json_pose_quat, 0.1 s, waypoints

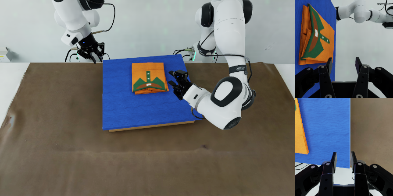R 323 -261 201, -2 21 -98, 7 -97 -21, 32. L 461 97 223, -83 -51 -25, -27 -4 96, 52. Camera 1036 -40 884, -57 3 -82, 2 100 2
{"right": {"position": [0.323, -0.261, 0.201], "rotation": [0.105, -0.994, -0.038, 0.007], "gripper": 0.032}, "left": {"position": [0.461, 0.097, 0.223], "rotation": [0.551, 0.667, -0.423, -0.271], "gripper": 0.052}}

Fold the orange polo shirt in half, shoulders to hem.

{"right": {"position": [0.322, -0.261, 0.200], "rotation": [0.107, -0.994, -0.036, 0.007]}, "left": {"position": [0.447, 0.108, 0.248], "rotation": [0.528, 0.683, -0.428, -0.267], "gripper": 0.055}}
